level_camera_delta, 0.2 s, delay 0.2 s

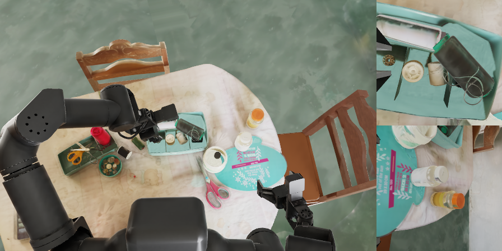R 289 1044 199, -21 59 78, 97 0 26, 107. L -116 1090 361, 25 97 7, 29 0 -96, 28. Camera 1171, 0 94 34, 100 0 0

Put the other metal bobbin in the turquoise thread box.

L500478500500500500499
